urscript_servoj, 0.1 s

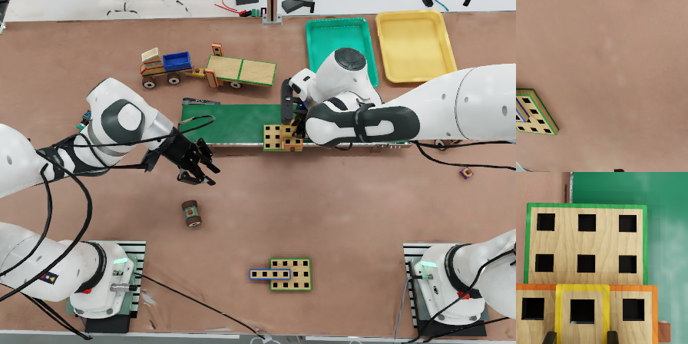R joints 39 16 6 -125 15 151 -57, 409 -76 142, 1 27 -96, 100 -1 0, 31. L joints -21 -14 -15 -153 -65 123 -72, 234 165 213, -36 -61 -71, 93 -23 -27, 39. Camera -22 4 1024, 31 4 -95, 1 -100 -4
servoj([0.6742, 0.2765, 0.1126, -2.1805, 0.2605, 2.6321, -0.9967]) # right
rq_move(166) # right
servoj([-0.3586, -0.2474, -0.2700, -2.6734, -1.1332, 2.1460, -1.2535]) # left
rq_move(142) # left

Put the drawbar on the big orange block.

servoj([0.6719, 0.2670, 0.1161, -2.1917, 0.2628, 2.6325, -0.9969]) # right
rq_move(240) # right
rq_move(137) # left
